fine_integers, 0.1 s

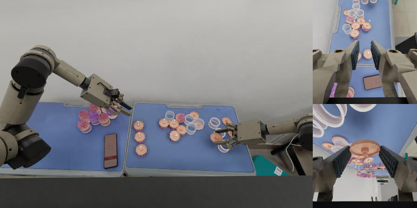R 359 -279 93, 20 60 -78, -95 30 -2, 50. L 413 109 234, 0 -60 -80, -100 1 -1, 21. Base. Head 0 53. Camera 78 0 721, 60 -1 -80, -1 -100 0
35888,-27911,9265,-15007,20402,5152,4999,41301,10867,23444,18472,-18625,6179,2080,0,0,0,6,9199

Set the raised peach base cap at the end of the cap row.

35819,-28979,9072,-14797,20436,5163,3694,41605,11598,23881,18471,-18631,6190,2162,0,2,-1,-2,9194
